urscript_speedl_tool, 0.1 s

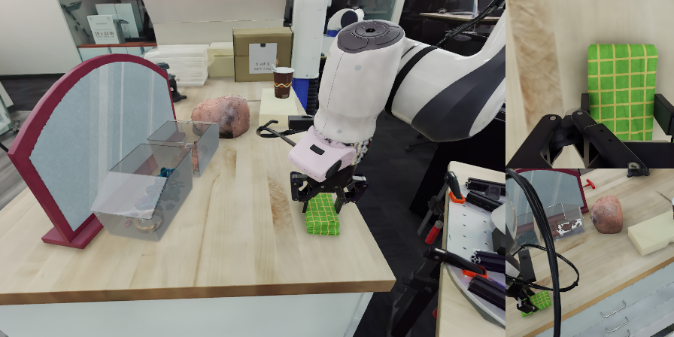R 139 369 392, 2 98 21, 100 0 -8, 64. Camera 393, -1 56 83, 100 1 0

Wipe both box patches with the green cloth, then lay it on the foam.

speedl(in_tool([0.087, 0.001, 0.017, 0.00, 0.00, 0.00]), a=5)
rq_move(185)
